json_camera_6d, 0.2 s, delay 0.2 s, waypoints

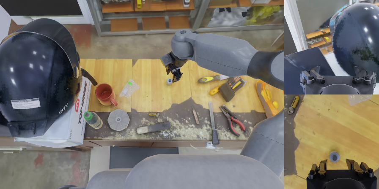R 149 -88 952, -1 33 95, -47 -83 28, 51. L -555 18 584, 39 -49 78, 88 45 -16, 89. Camera 926, 0 -34 -94
{"right": {"position": [0.149, -0.088, 0.952], "rotation": [-0.882, 0.444, -0.159, -0.472, -0.834, 0.285], "gripper": 0.051}, "left": {"position": [-0.555, 0.018, 0.584], "rotation": [0.271, -0.751, -0.602, 0.881, 0.446, -0.161], "gripper": 0.089}}

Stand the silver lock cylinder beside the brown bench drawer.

{"right": {"position": [0.150, -0.077, 0.973], "rotation": [-0.882, 0.444, -0.159, -0.472, -0.831, 0.294], "gripper": 0.052}, "left": {"position": [-0.555, 0.018, 0.584], "rotation": [0.271, -0.751, -0.602, 0.881, 0.446, -0.161], "gripper": 0.089}}
